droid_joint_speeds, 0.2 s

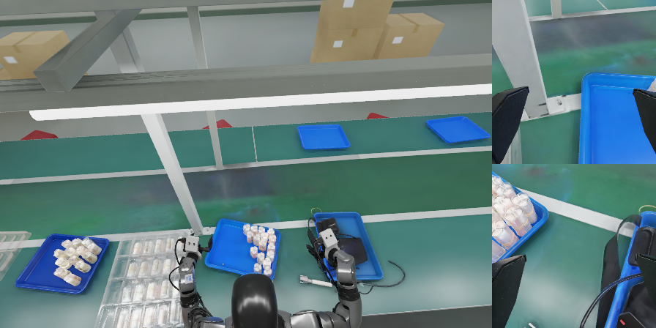R joints -17 -56 -34 -20 32 73 45, 297 -273 192, 74 31 -60, 38 -92 -2, 82. L joints -26 31 24 -26 -19 63 -23, 362 214 171, 92 -24 -30, -25 -97 2, 82. Camera -73 20 1116, 67 -2 -74, -6 -100 -3

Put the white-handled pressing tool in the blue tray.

[0.24, -0.07, 0.02, 0.00, -0.05, -0.30, 0.16, 0.49, 0.00, 0.00, 0.00, 0.00, 0.00, 0.00, 0.00, 0.00]
